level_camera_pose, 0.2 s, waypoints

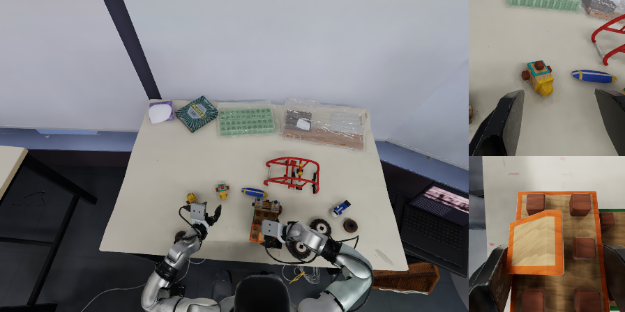R 105 940 176, -63 77 12, 19 0 98, 63. L -86 903 276, 37 38 85, 92 -28 -28, 57. Camera 1021, 0 88 48, 100 0 0
R526735294437577512519500598063 L479726319537538585592472472057

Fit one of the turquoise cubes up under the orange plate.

R528734295436576513520500598050 L485734325509548587599488496058
